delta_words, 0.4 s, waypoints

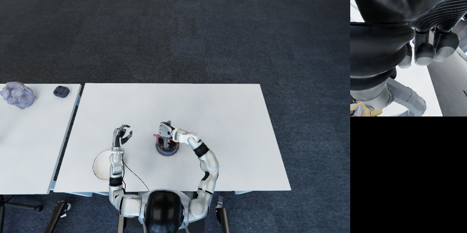R -25 877 386, 7 97 23, -99 3 16, 19, tips -40 76 128, -38 109 127, -32 75 77, -47 78 73, -57 81 60. L -217 844 377, 85 -2 52, -45 -52 72, 20, tips 14 80 130, 12 113 129, 14 81 76, 29 84 75, 42 84 66. Camera 1121, 2 88 48, 100 -2 0

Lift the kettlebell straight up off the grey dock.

R left 2 up 33 away 2 tipaway 2 tipleft 2 close 19m500500500 L near 1 tipaway 0 open 4t500500500i500499500l500500500
